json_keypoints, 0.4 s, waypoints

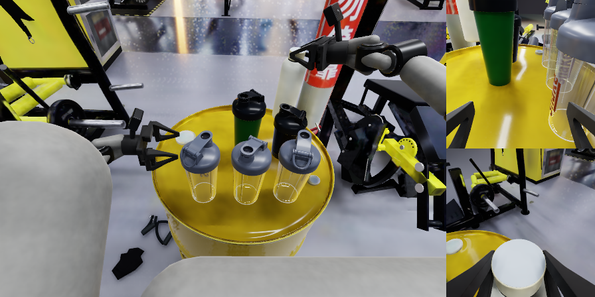R 701 -155 289, 61 75 -26, 77 -64 -1, 43. L 505 192 110, 10 -99 -9, -100 -10 1, 89. Base. Camera 63 59 545, 70 0 -71, 0 -100 1
{"right": {"points": [627.0, -244.7, 319.9, 676.2, -135.0, 289.1, 725.1, -175.4, 288.7]}, "left": {"points": [493.2, 311.2, 120.8, 450.4, 187.0, 110.3, 558.9, 197.6, 109.1]}, "base": [0.0, 0.0, 0.000]}

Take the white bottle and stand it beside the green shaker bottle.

{"right": {"points": [638.8, -197.5, 346.6, 701.9, -99.6, 316.1, 717.7, -111.8, 316.0]}, "left": {"points": [533.2, 290.4, 148.4, 497.5, 163.8, 137.2, 606.1, 181.1, 135.3]}, "base": [-0.1, 0.0, 0.000]}
